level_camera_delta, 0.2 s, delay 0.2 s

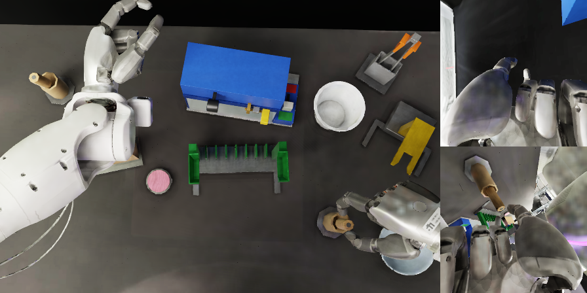R 216 736 -13, -52 85 -11, 21 1 -98, 27, tips -52 -69 199, -49 -102 198, -29 -70 100, -9 -76 95, 8 -85 85. L -113 626 320, 80 -11 59, -51 39 77, 29, tips -46 78 194, -44 115 194, -23 78 97, -4 79 91, 17 85 83. Camera 866, -1 99 16, 100 1 0

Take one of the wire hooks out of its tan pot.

R501509498508500504513t497506502i497493502 L500500500500500500502t500500500
